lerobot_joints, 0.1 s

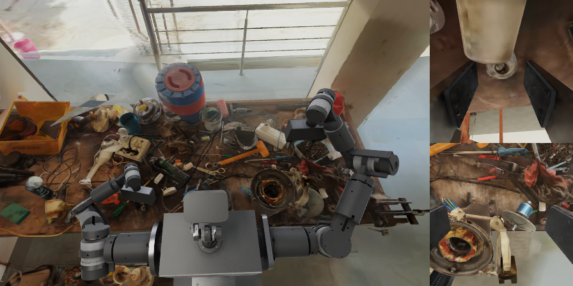R joints 14 56 37 -82 -82 -136 -124, 387 -388 384, 1 -1 -100, -1 -100 1, 86. L joints -116 -56 145 -119 -59 114 -54, 249 378 25, -32 6 -95, -23 -97 1, 42. Camera -109 -31 1226, 53 1 -85, -3 -100 -3
{"right_j1.pos": 14.2, "right_j2.pos": 56.4, "right_j3.pos": 37.0, "right_j4.pos": -82.1, "right_j5.pos": -82.3, "right_j6.pos": -136.0, "right_j7.pos": -124.4, "right_grip.pos": 100, "left_j1.pos": -116.5, "left_j2.pos": -55.6, "left_j3.pos": 144.7, "left_j4.pos": -118.8, "left_j5.pos": -58.5, "left_j6.pos": 114.3, "left_j7.pos": -54.2, "left_grip.pos": 49}

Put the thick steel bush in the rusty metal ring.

{"right_j1.pos": 14.2, "right_j2.pos": 56.4, "right_j3.pos": 37.0, "right_j4.pos": -82.1, "right_j5.pos": -82.3, "right_j6.pos": -136.0, "right_j7.pos": -124.4, "right_grip.pos": 100, "left_j1.pos": -116.2, "left_j2.pos": -55.6, "left_j3.pos": 144.9, "left_j4.pos": -118.5, "left_j5.pos": -58.0, "left_j6.pos": 113.9, "left_j7.pos": -53.9, "left_grip.pos": 49}
